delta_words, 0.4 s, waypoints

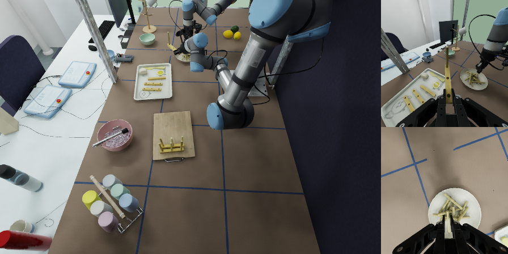R -18 920 1445, 3 100 0, -38 1 -93, 16. L -90 769 1138, -46 63 63, 81 0 59, 18. Camera 1015, -1 82 57, 100 1 0

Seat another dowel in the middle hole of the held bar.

R right 26 down 9 near 26 tipnear 1 ccw 39 tipright 1 close 1 L right 0 close 18
